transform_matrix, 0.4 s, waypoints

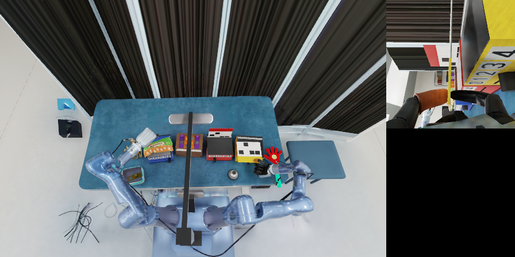R 338 -380 140, 73 68 -1, -1 0 -100, 0, tips 5 105 99, -7 110 128, -13 79 74, -29 84 66, -47 88 59. L 448 237 209, 18 -18 -97, 68 -69 25, 26, tips -2 102 113, 15 128 134, 23 76 91, 36 81 75, 55 88 71. Camera -86 -26 1383, 46 1 -89, -1 -100 -2
right matrix: 0.682 -0.010 0.731 0.338 -0.731 0.001 0.682 -0.380 -0.007 -1.000 -0.007 0.140; gripper: 0.000; thumb: 0.005 0.105 0.099; index: -0.007 0.110 0.128; middle: -0.013 0.079 0.074; ring: -0.029 0.084 0.066; little: -0.047 0.088 0.059
left matrix: 0.709 0.683 0.176 0.448 0.705 -0.685 -0.181 0.237 -0.003 0.252 -0.968 0.209; gripper: 0.026; thumb: -0.002 0.102 0.113; index: 0.015 0.128 0.134; middle: 0.023 0.076 0.091; ring: 0.036 0.081 0.075; little: 0.055 0.088 0.071

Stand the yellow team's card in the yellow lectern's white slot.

right matrix: 0.787 -0.026 0.616 0.309 -0.615 0.034 0.788 -0.219 -0.042 -0.999 0.010 0.171
left matrix: 0.709 0.683 0.176 0.448 0.705 -0.685 -0.181 0.237 -0.003 0.252 -0.968 0.210; gripper: 0.030; thumb: -0.002 0.102 0.112; index: 0.015 0.127 0.134
